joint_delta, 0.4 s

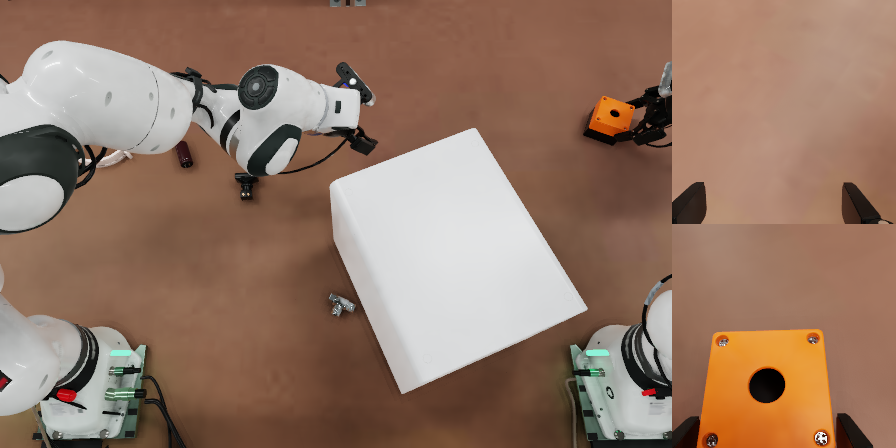R joints -6 26 -16 -126 63 133 -136, 536 -625 41, 24 52 -82, 90 -43 -1, 89. L joints -38 26 -12 -122 -1 182 11, 462 -18 143, 32 -48 -82, -84 -55 0, 89. Camera -112 18 1019, 38 2 -93, 0 -100 -2

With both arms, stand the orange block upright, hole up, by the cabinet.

R498495502496499501500458 L500500500500500499500500
